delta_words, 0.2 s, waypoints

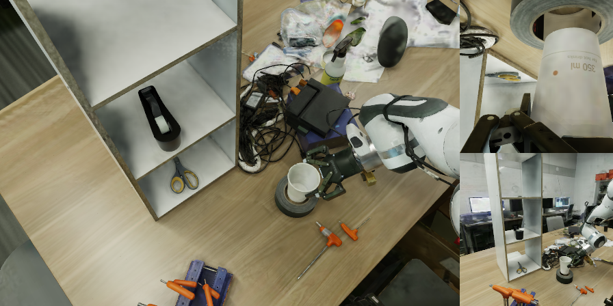R 192 984 399, -81 55 -19, 24 2 -97, 81. Camera 1115, -1 89 45, 100 1 0

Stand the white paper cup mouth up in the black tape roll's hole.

R left 1 down 7 away 7 tipaway 0 open 1
